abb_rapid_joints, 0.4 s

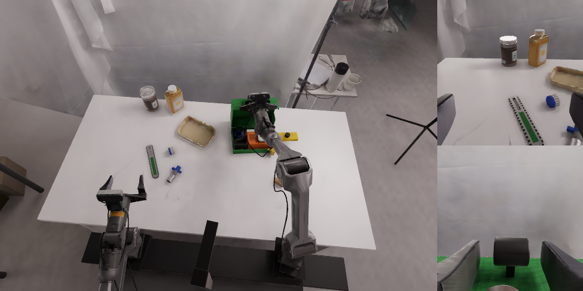R joints 32 130 -93 33 -18 -30, 630 -162 192, 96 11 -25, 11 -99 1, 55. L joints 4 2 -4 4 15 -3, 185 322 215, 98 10 -14, 9 -99 -5, 100. Camera -150 -30 1059, 51 2 -86, 6 -100 1
T_ROB_R: MoveAbsJ [31.8,129.6,-93.1,33.3,-17.9,-29.7], vmax, fine, tool0;
T_ROB_R: g_MoveTo 55.1;
T_ROB_L: MoveAbsJ [4.1,1.9,-3.8,3.6,14.5,-3.2], vmax, fine, tool0;
T_ROB_L: g_MoveTo 99.8;

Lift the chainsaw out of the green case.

T_ROB_R: MoveAbsJ [31.2,115.4,-74.2,28.6,-18.0,-26.5], vmax, fine, tool0;
T_ROB_R: g_MoveTo 55.0;
